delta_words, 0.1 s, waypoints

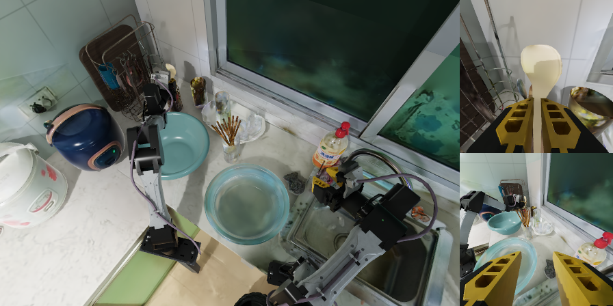R 250 635 298, -51 26 82, 85 1 52, 45. L -268 802 844, 21 6 98, 98 5 -21, 7. Camera 981, -1 86 51, 100 1 0

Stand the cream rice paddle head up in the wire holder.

R right 0 tipaway 0 close 1 L right 2 down 22 near 4 tipnear 2 ccw 1 tipright 1 close 7
